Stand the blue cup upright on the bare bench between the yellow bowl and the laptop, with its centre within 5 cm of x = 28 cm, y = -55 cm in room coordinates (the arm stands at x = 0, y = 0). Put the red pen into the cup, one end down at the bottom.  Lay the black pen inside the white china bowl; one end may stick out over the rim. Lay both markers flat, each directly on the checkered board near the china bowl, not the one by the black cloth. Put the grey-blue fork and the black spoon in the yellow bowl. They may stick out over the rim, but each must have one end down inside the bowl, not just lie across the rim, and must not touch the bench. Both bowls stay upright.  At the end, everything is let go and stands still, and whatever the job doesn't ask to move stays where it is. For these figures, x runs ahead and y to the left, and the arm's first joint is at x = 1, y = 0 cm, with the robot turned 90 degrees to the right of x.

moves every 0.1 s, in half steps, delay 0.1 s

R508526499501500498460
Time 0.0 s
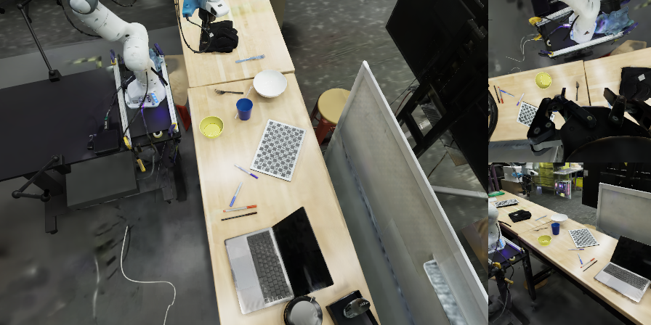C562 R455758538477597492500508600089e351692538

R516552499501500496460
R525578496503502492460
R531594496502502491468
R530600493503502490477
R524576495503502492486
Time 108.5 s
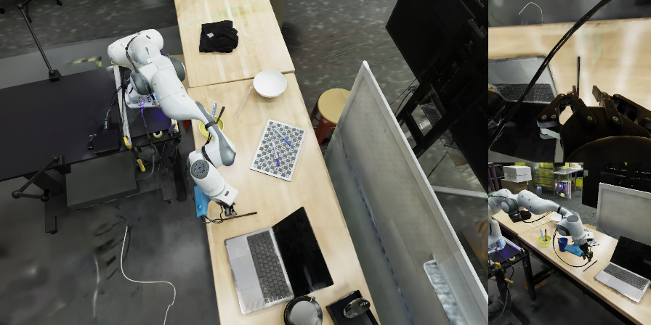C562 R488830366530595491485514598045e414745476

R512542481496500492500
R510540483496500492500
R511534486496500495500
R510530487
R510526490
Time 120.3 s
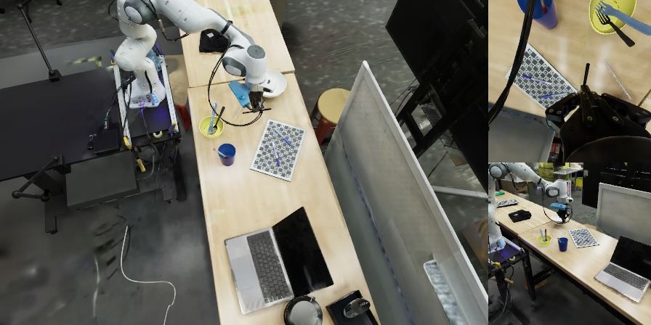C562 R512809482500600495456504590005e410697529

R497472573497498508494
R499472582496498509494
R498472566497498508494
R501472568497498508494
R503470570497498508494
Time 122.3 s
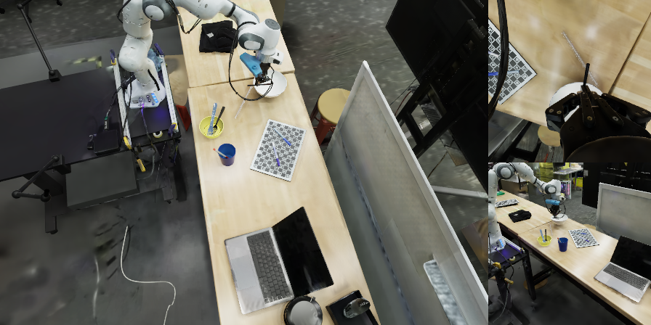C562 R517820529484598493447498585005e419701538

R527506498
R530504500
R530506500
R530506500
R530508500
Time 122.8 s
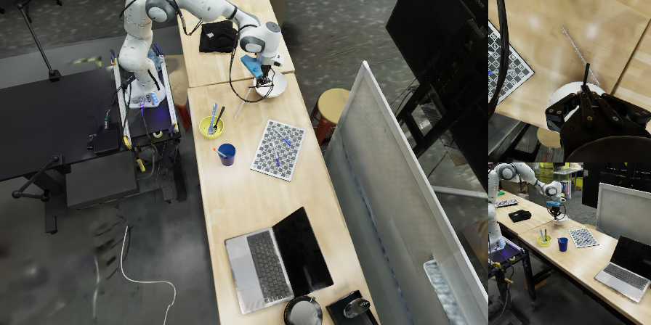C562 R518823530484599493447498585005e421702538

R530508500
R528502499
R525496496
R522492494
R520490493
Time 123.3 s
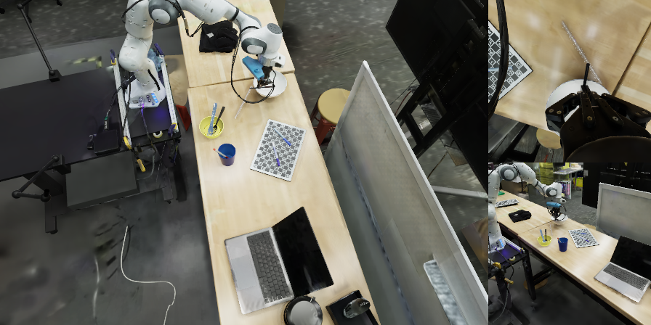C562 R520826530484599493447498585005e423704538

R519490494
R516492495
R511494496
R505498496
hold
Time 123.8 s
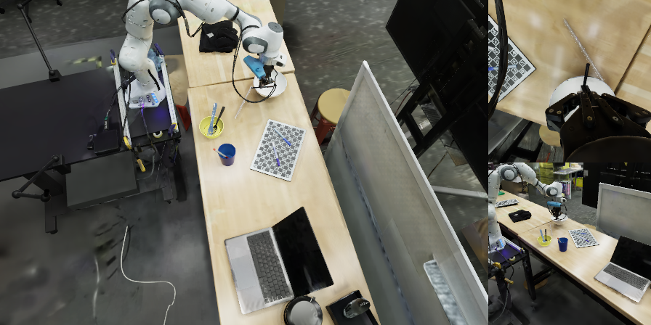C562 R522824530486599492448500585005e424704538

hold
hold
hold
hold
hold
R499500502500500500515
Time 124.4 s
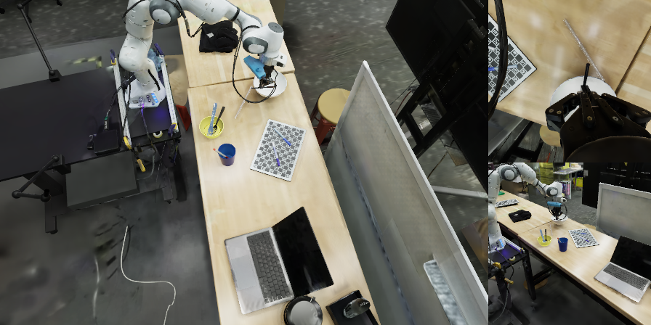C562 R522825529486599491448500586005e424704538

R499500502500500500515
R499500502500500500514
R500500500500500500505
hold
hold
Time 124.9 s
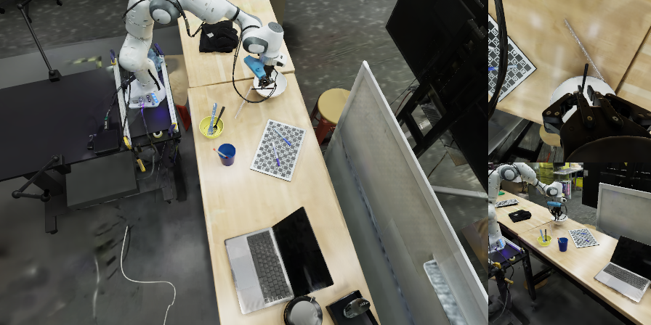C562 R522825530486599491448500585020e424704538

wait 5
R500480500
R500462500
R496428502
R489398502
R470376503501500506540
R457368507501500506540
R450386510504498505540
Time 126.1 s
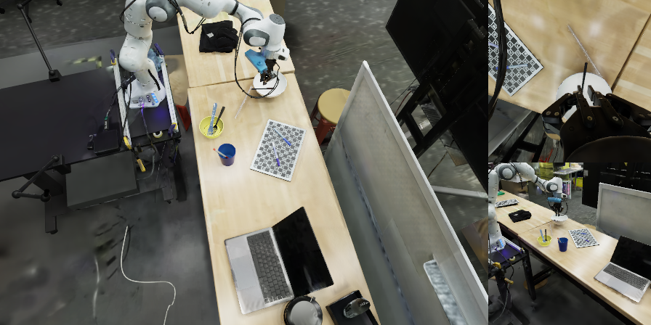C562 R524812529488599490449502586026e420702539

R450406513504498505539
R458442513505498504530
R464470511506498505521
R469490511506498505512
R472498511507498508500
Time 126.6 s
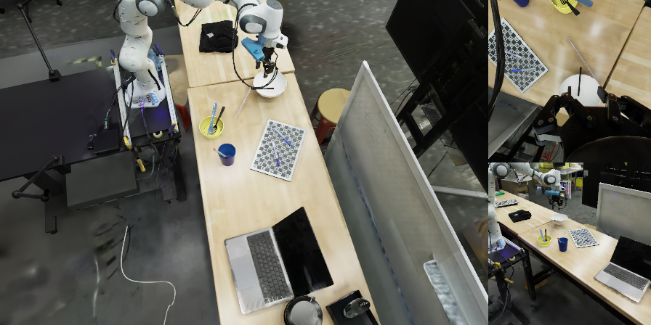C562 R521798529489599489449504586068e413697540

R473498510505496506500
R474496511505496506500
R480496507505496504500
R485494506
R490494503
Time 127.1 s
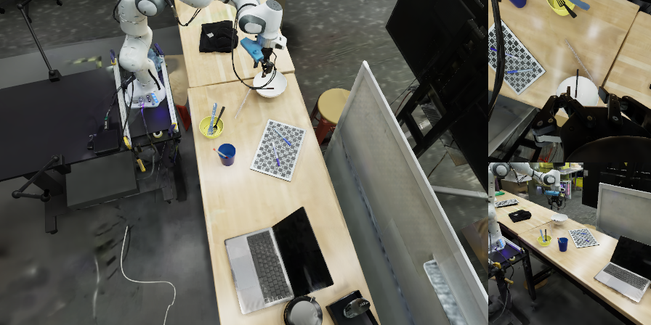C562 R518799530486599491448501586070e412697540

R494496501
hold
hold
hold
R504502498
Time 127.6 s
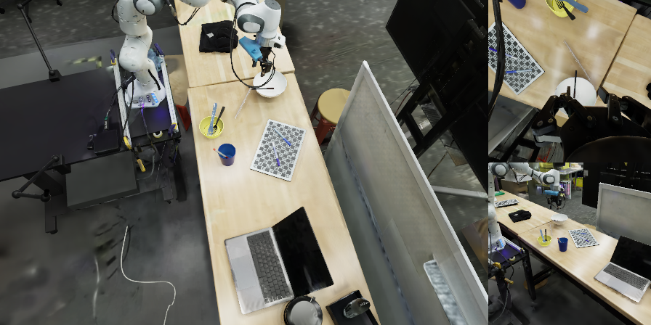C562 R517798530486599491448500585070e411696540

R504502498
R504502498
R504502501
R504502501
R504502501
R504502501
R503502500
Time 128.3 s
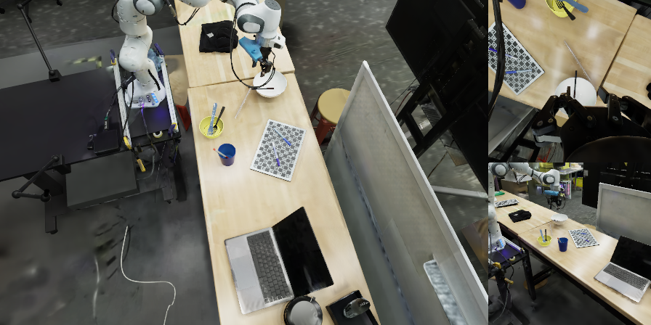C562 R517798530486599491448500585070e411696540

R503502500
R503502500
R503502500
R503502500
R503502500
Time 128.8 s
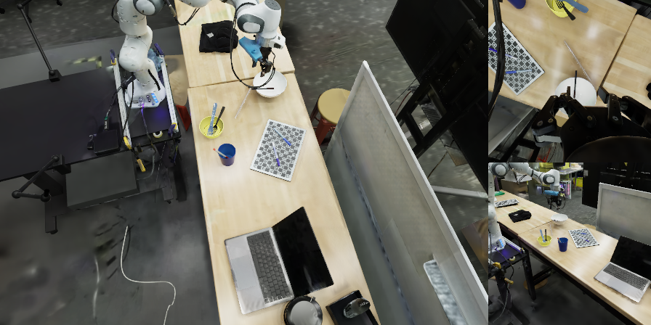C562 R517798530486599491448500585070e411696540

R503502500
R503502500
R503500500
R503500500
R504500501
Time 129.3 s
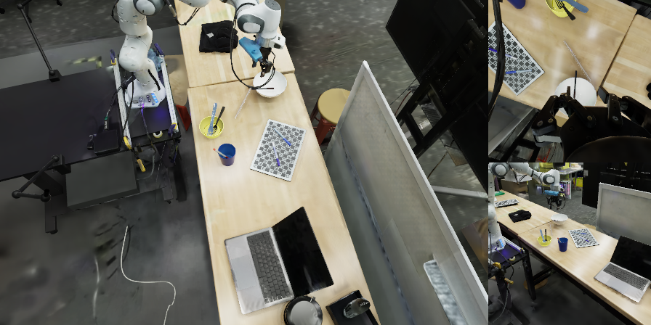C562 R517798530486599491448500585070e411696540

R504500501
R503500500
done
